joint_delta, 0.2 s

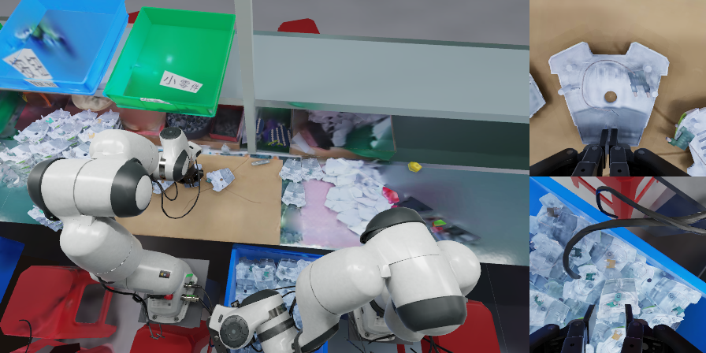R joints 58 16 44 -138 -21 147 -3, -120 91 67, 0 0 -100, 85 53 0, 35. L joints -6 8 5 -152 1 153 -18, 389 382 27, -11 2 -99, 27 -96 -5, 6. Camera -49 31 1155, 40 3 -91, 8 -100 0

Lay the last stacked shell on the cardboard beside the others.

R500500500500500500500499 L500500500500500500500528
